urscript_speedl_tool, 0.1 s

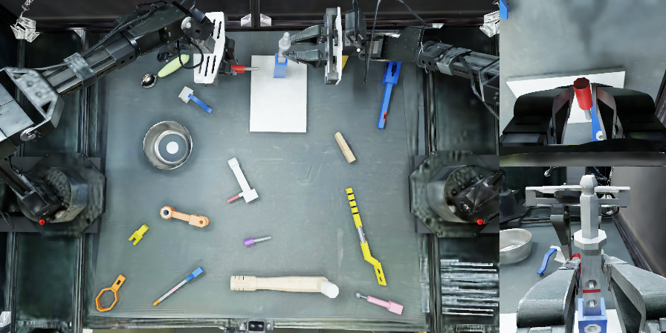R 61 697 303, -100 -1 0, 0 0 100, 16. L -59 768 289, 32 95 -4, 14 0 99, 15. Camera 855, -2 100 8, 100 2 0

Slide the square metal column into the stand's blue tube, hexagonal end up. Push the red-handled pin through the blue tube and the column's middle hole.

speedl(in_tool([-0.029, 0.000, 0.000, 0.00, 0.00, 0.00]), a=5) # right
rq_move(255) # right
speedl(in_tool([-0.022, 0.024, 0.005, 0.00, 0.00, 0.00]), a=5) # left
rq_move(255) # left
